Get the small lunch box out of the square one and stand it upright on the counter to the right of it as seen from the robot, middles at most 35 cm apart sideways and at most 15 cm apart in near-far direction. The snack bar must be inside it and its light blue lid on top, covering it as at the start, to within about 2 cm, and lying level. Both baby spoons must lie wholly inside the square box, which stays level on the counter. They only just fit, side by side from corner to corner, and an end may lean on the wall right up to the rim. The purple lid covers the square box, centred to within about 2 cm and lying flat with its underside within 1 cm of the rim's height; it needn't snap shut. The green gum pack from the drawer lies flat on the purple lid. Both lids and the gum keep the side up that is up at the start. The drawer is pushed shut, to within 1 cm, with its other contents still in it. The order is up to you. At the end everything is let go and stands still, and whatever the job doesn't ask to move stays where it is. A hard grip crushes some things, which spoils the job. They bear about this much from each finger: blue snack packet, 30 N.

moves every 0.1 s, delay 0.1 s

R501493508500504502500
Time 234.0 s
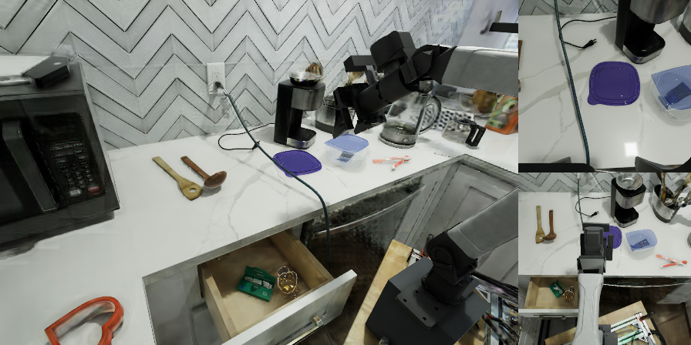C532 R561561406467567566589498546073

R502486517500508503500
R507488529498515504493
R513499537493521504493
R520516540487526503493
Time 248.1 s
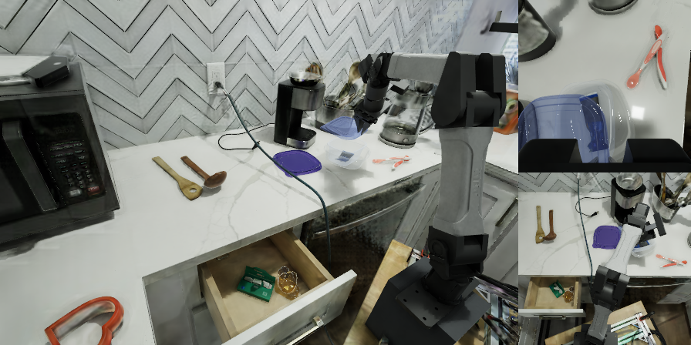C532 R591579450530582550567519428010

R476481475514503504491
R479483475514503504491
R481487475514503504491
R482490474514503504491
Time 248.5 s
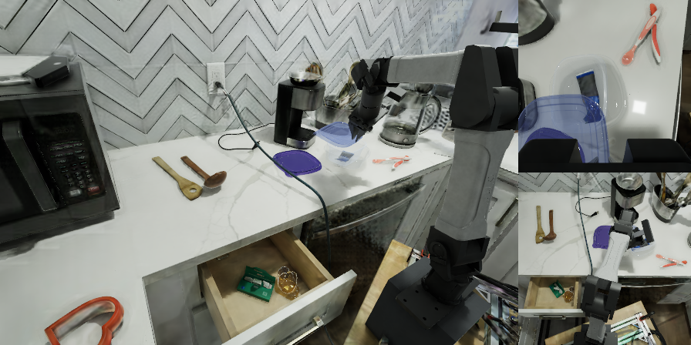C532 R584580441528581552566523429010

R484492474513503504491
R485495474512503505491
R487497474513503505491
R489498477512503505491
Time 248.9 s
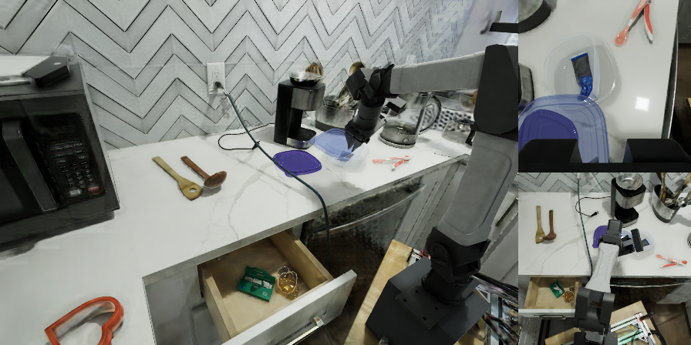C532 R579584430526580554566526429010

R491506480509503503491
R493513487506503502491
R496513491505502501491
R498519495502502500491
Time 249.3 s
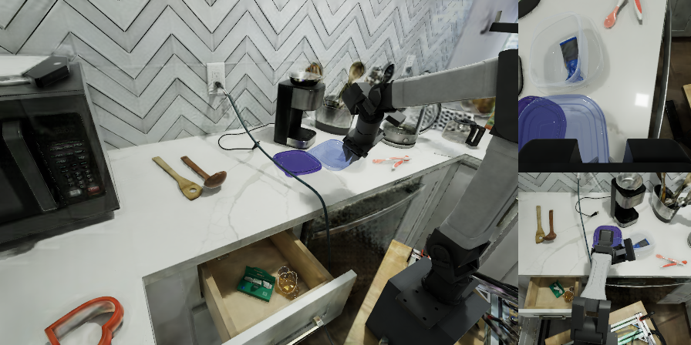C532 R576591421526580554565527429010

R499523499499502498491
R499522502499501498491
R500528500496501497491
R501526498496501496491
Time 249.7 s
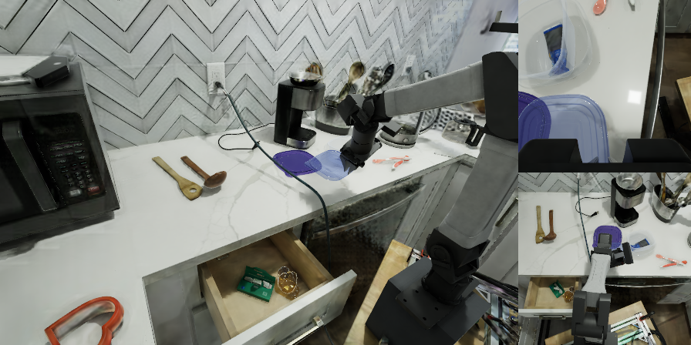C532 R576598419529582549565521427010

R501524498497500497491
R501520499498500497491
R501516499499500498491
R500513500500500498491
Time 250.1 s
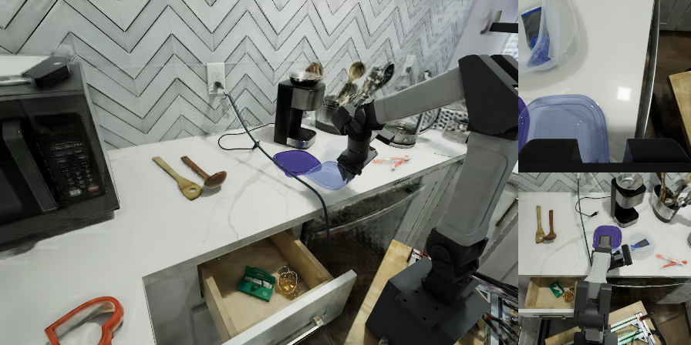C532 R576606418532585543565513425010

R500511500500500498491
R500510500
R500506501
R500506501502500499491
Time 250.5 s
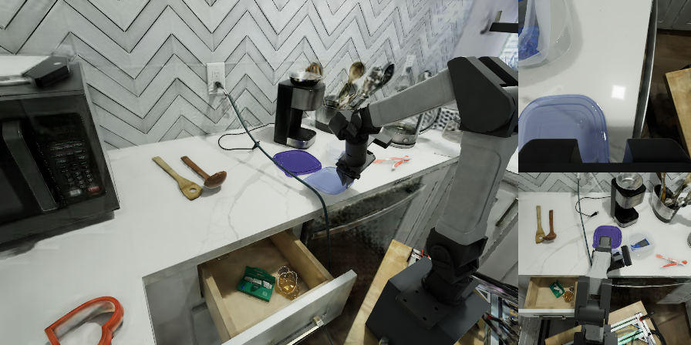C532 R577609417533586539565510425010

R501508500501500499491
R501510499500500498491
R501507500
R500504501
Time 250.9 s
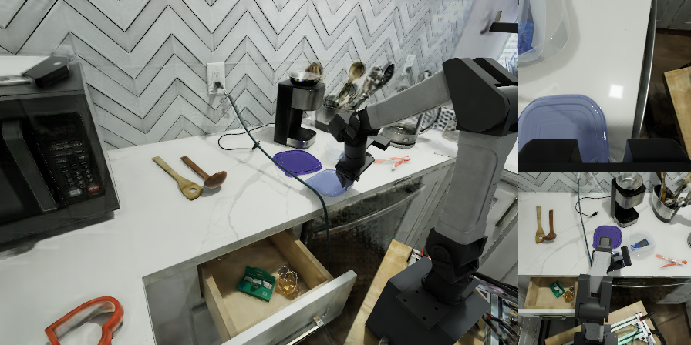C532 R577612417534586537565507425010

R500501502503500499491
R500500502503500500491
R500500502503500500491
R500500502503500500491
R500500501503500499491
hold
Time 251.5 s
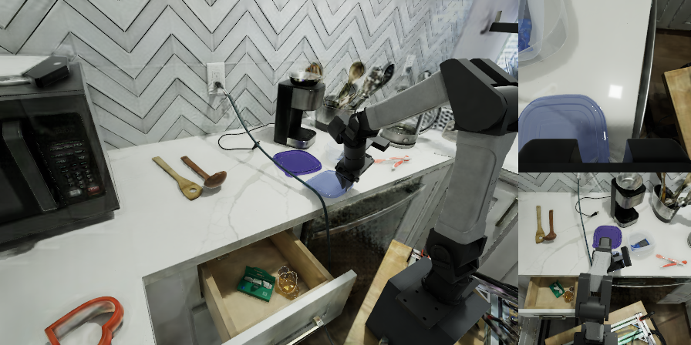C532 R577612417534586538565507425010

R499498501
R499497502502500501514
R500497501501500501510
R500497500501500501510
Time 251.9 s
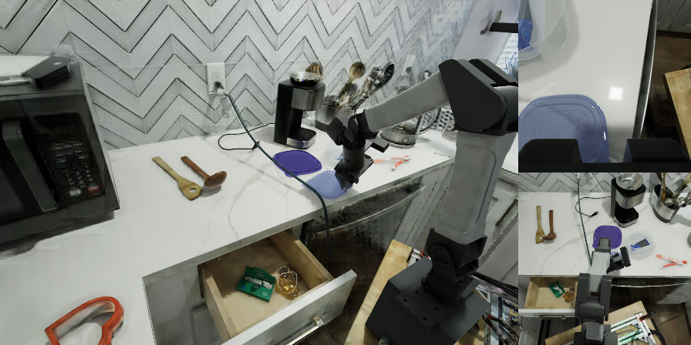C532 R577613417535585539566508425017

R500497500
R500497500
R500497500
R500497500
R500497501
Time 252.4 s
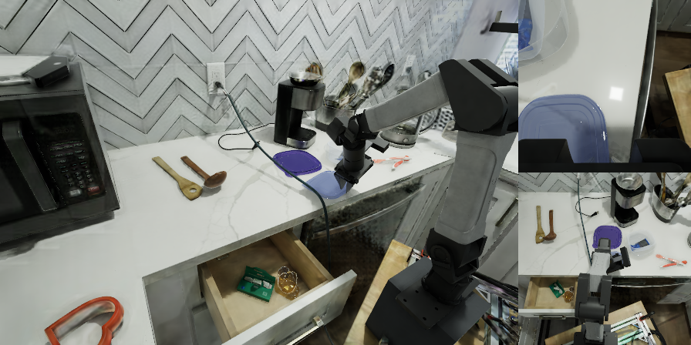C532 R577613417535585539566508425018

R498478505506500503500
R496459508512500506500
R495438511518500508500
R495429511521500510500
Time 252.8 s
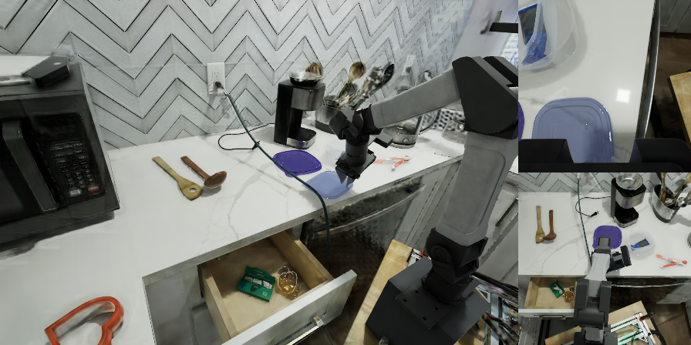C532 R576605418531583546565517426018

R497433512520500508500
R499440515518500506500
R505462527513500499500
R511478540510501492500
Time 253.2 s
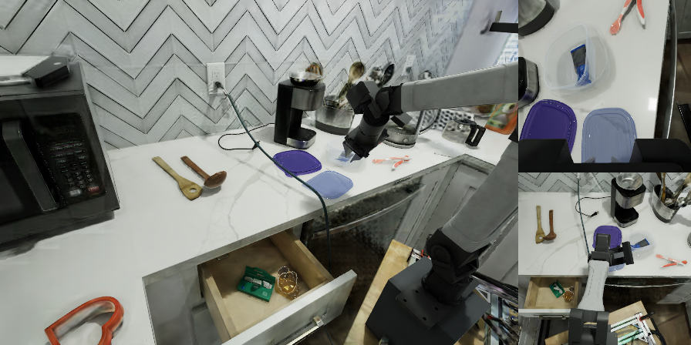C532 R575583422524573565562540433018

R515488544508501489500
R519501546505502486508
R521509545503502484508
R524510548503502482500
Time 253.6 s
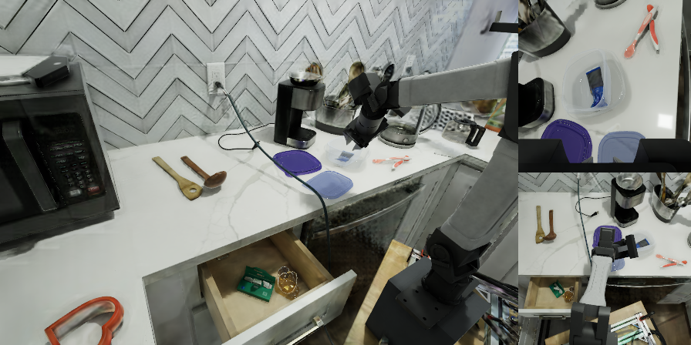C532 R580582433532565569564539434027

R518505538503501486500
R520499539504501486500
R522495541505502486500
R526495549506503485500
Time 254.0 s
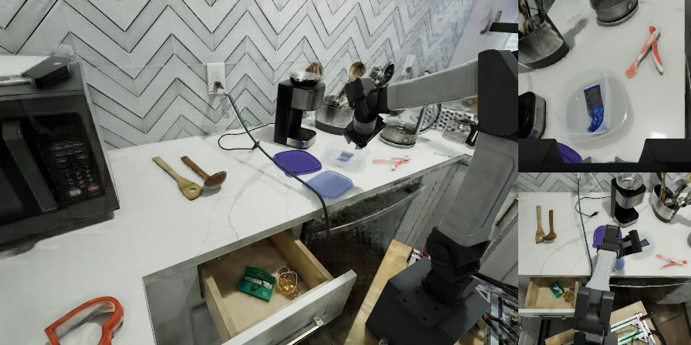C532 R585583443540559570567533434027

R521498538504503488500
R523501535503504487506
R525502536502504485506
R528502541502505484500
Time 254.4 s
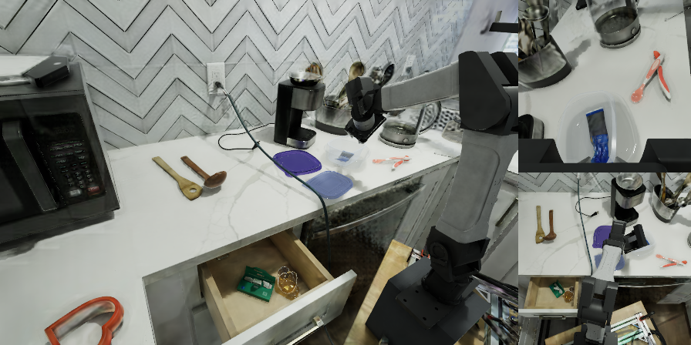C532 R591583452549551571568529433033

R523503531501504488500
R521506525500504489500
R519509522499503490500
R518512523498503490500
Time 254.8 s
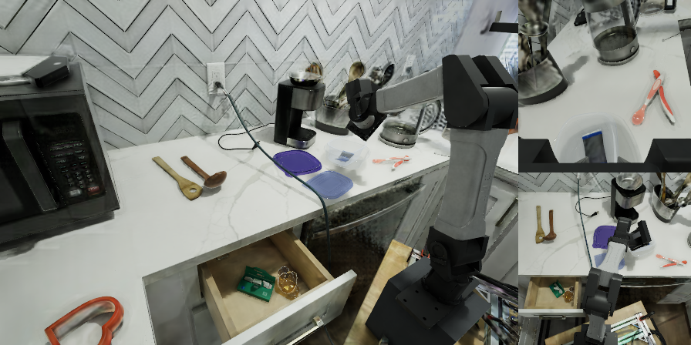C532 R597583459555545570568525431033

R518514521498503490500
R514512516498503492500
R510512513497502494500
R507512511497501495500
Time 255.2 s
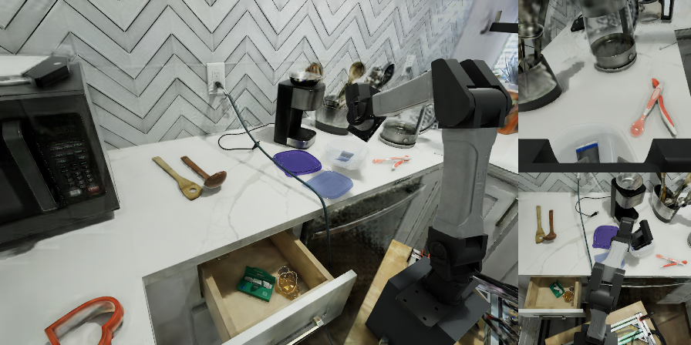C532 R600586463560541569568520429033

R506513510497501496500
R505516508496501496500
R505519508495501496500
R505519507495501497500
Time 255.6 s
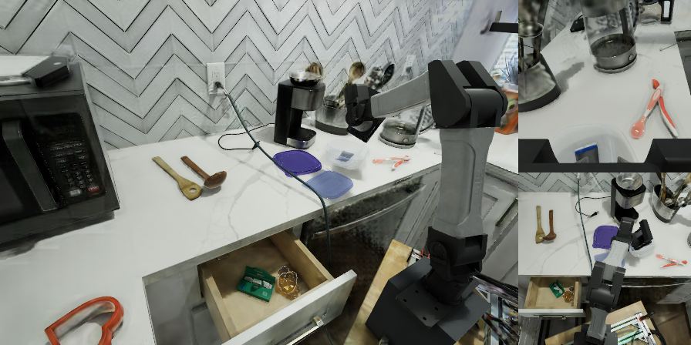C532 R600587463560541568568519429033

R505516507496501497500
R505512507497500497500
R505510507497500497500
R505510507497501497500
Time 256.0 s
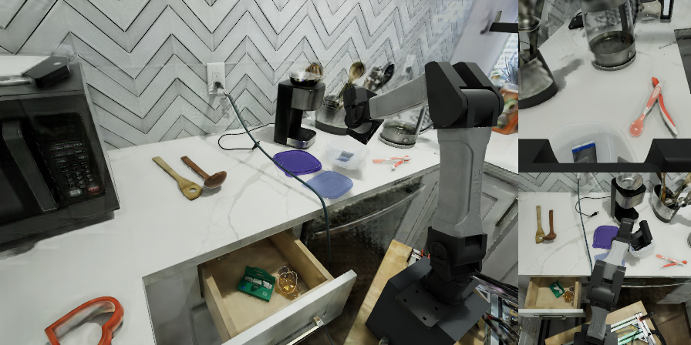C532 R600589463561542568568518429033

R505511507497501497500
R505511506497501497500
R504510505497500498500
R503505502
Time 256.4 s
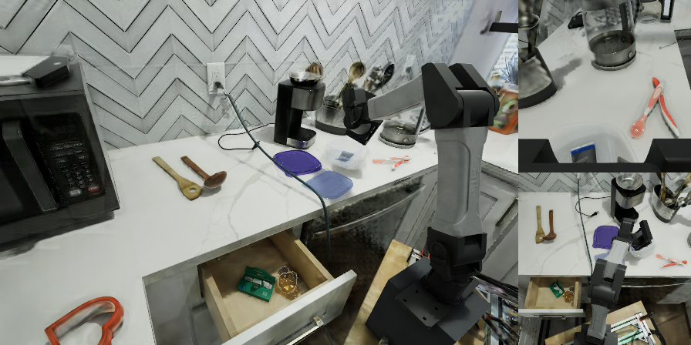C532 R601591465561542567568515428033

R501500502
R500497502
R499498501
hold
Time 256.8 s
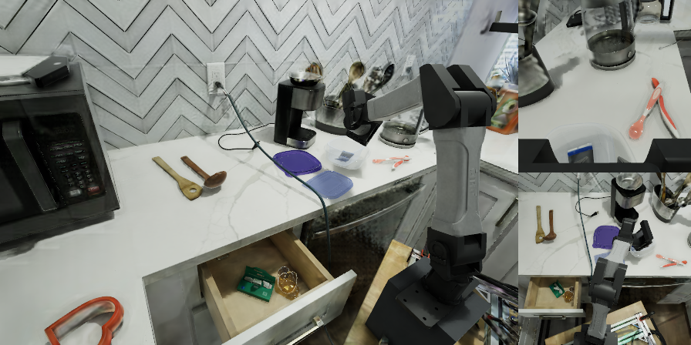C532 R602591465562542567568514428033

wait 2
R499504499499500500500
R500507499
R500513499497500500500
R500518499496500499500
R499516499496500499500
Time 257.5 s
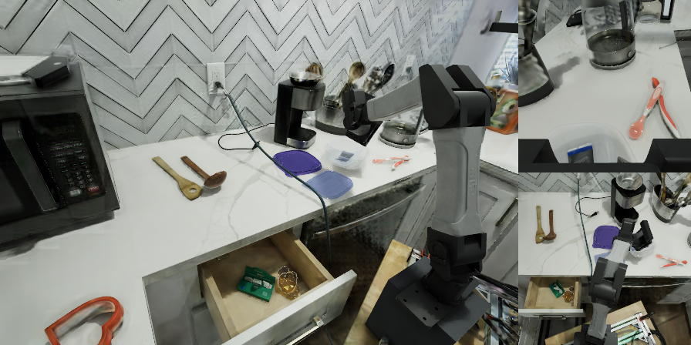C532 R602593465562542566568513428033

R499514499496500499500
R500510499
R499510499497500500500
R500511498
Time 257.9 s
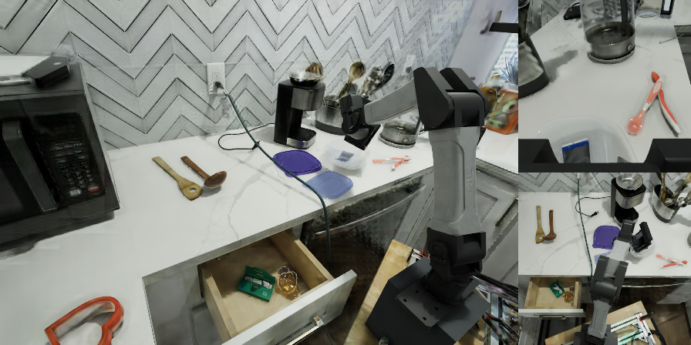C532 R602597465562544565568511427033

R500512498497500500500
R500513497496500499500
R500512497497500499500
R500509497
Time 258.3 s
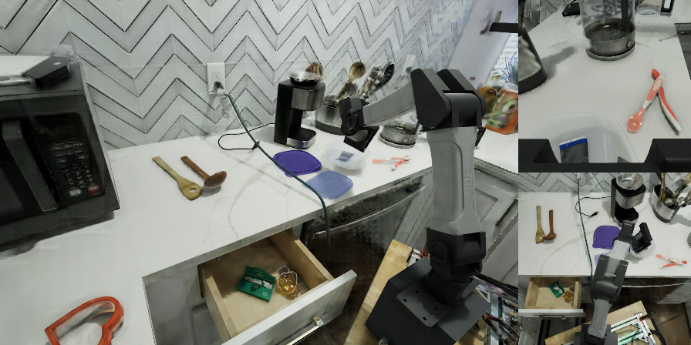C532 R602600465562545564568509427033

R500506497
R500504497
R500504498
R500504497
R500504497
R500504498
R500504498
R499504498
R500503498
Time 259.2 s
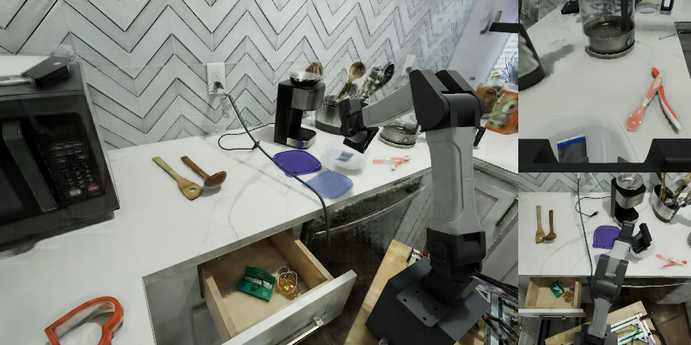C532 R602600465563545564568508427033

R500503498
R500502498
R499502498
R500502498
R500502498
R500502498
R500502498
hold
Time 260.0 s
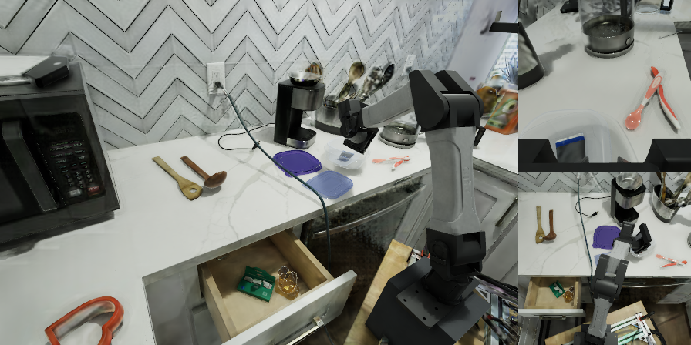C532 R602601465563545563568507427033

hold
hold
R500499501500500501468
R500499501500500501468
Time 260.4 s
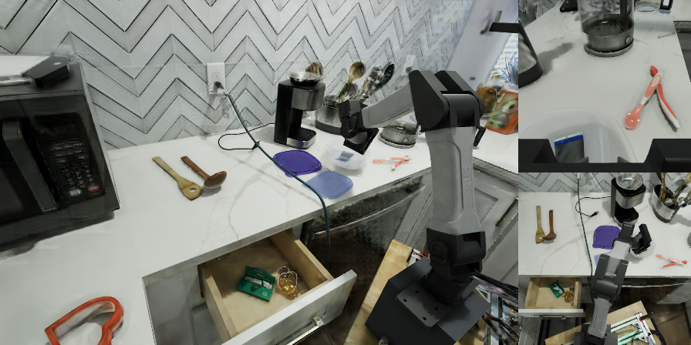C532 R602601464563546563568507427018

R500499501500500501482
hold
hold
hold
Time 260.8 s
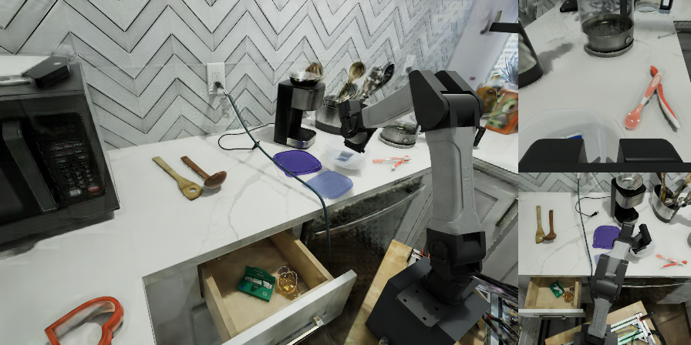C532 R602601464563545563568507427005

hold
hold
hold
hold
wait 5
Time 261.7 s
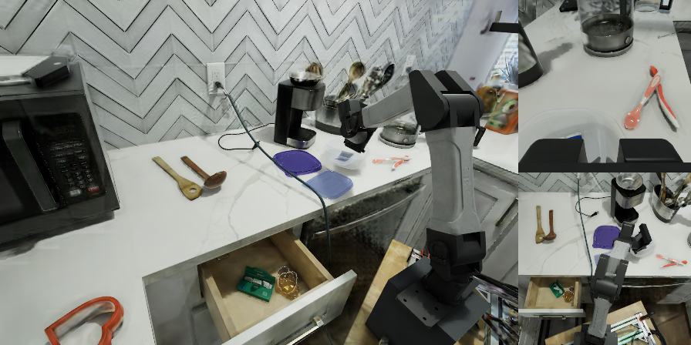C532 R602601464563546563568507427005

R499475502506500501496
R499451503511500502496
R499438503514500503496
R498426505517500504496
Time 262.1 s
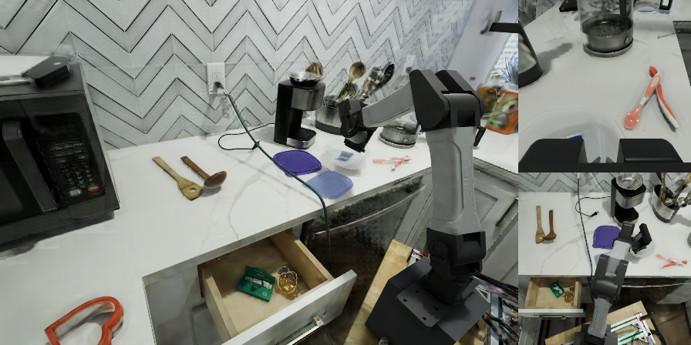C532 R602600464563546563568507427005

R498420507520500504496
R498421508520500504496
R502425510519501504496
R505428511518501503496
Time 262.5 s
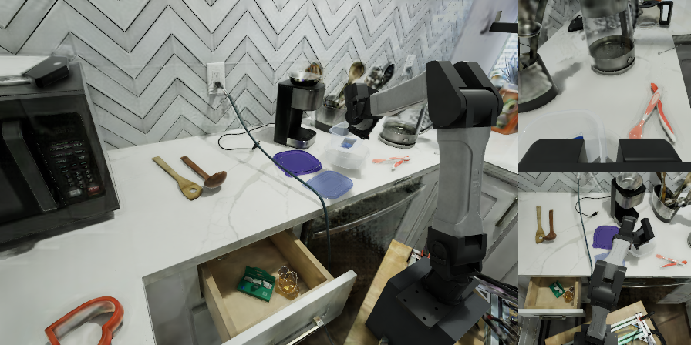C532 R602585465562541567568516428004

R514445520513501502496
R522461528509501501496
R525473530506501500496
R527494533501500498496
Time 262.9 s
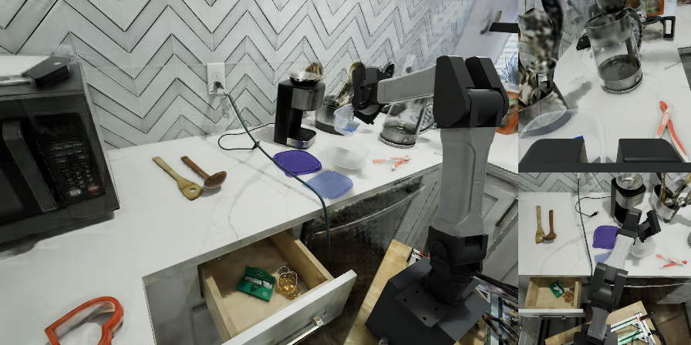C532 R607570473562534571565527429004

R525514531496499497496
R525521531494498497496
R518513522496498497496
R521506521498498497496
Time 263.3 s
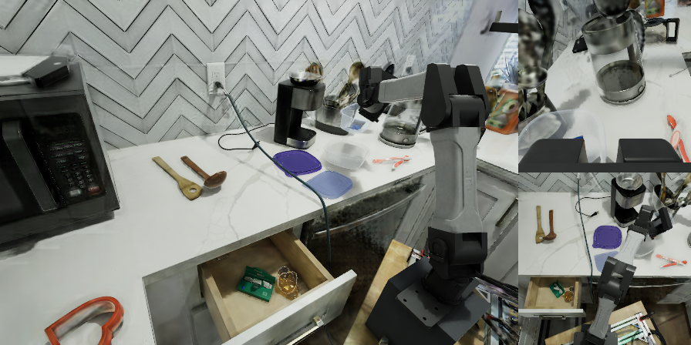C532 R614576481563537568565522428004

R525501522499499497496
R530501528500499497496
R536509526499499497496
R537516521496499497496
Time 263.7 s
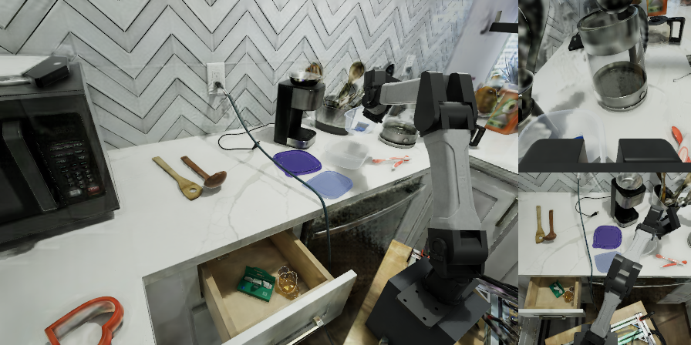C532 R624580489563539567566519427004

R533518518496499497496
R527522516495498497496
R521523514496498498496
R514518512497498498496
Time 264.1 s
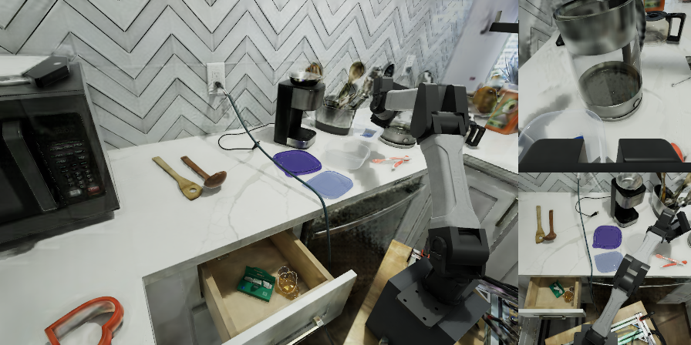C532 R634588493564542564565514426004

R508517508498498498496
R503514505498498498496
R501511505
R502510504500499498496
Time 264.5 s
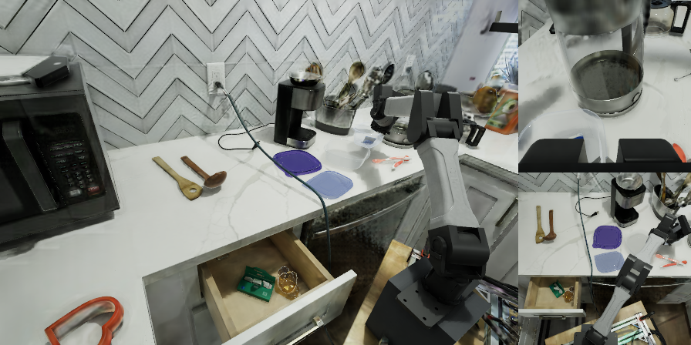C532 R636596494563546563566510426004

R502510504500499499496
R502510504500500499496
R502510504
R502506504
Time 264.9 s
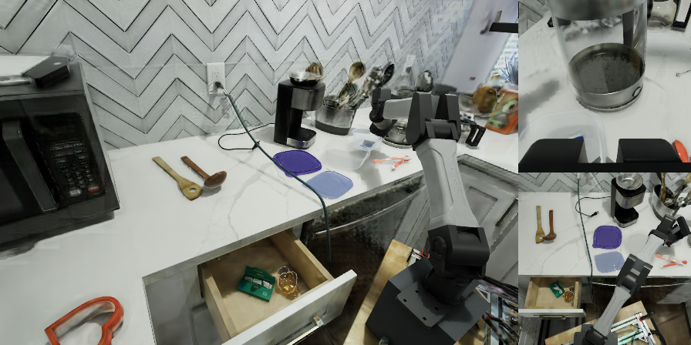C532 R636600494563548562567508426004

R502504504501500498496
R502506504
R503509504500500498496
R502509504
R502509504
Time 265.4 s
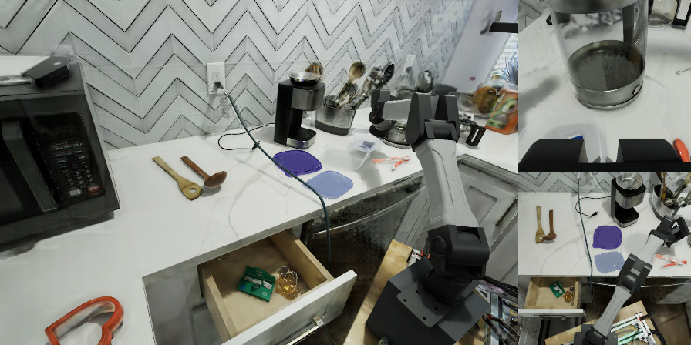C532 R636600494563548562567508426004

R502508503
R502508502
R502508502
R502508503
R502507502
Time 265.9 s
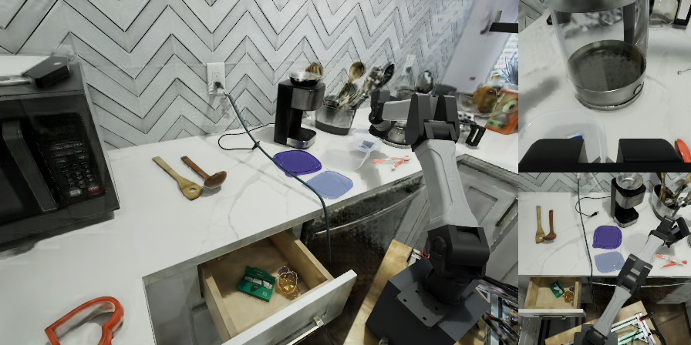C532 R636601494563547562567508426004

R502506501
R502504499
R502504498
R502504498
